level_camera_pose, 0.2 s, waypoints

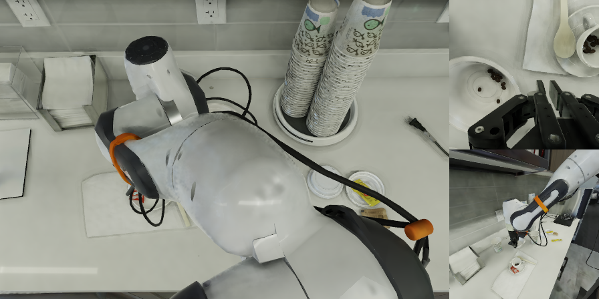R -125 791 406, 1 100 1, -94 2 -33, 14. Camera 893, -1 89 45, 100 1 0
R469698351501600501406502467014

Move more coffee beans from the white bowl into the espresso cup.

R479700368500600500405500468015
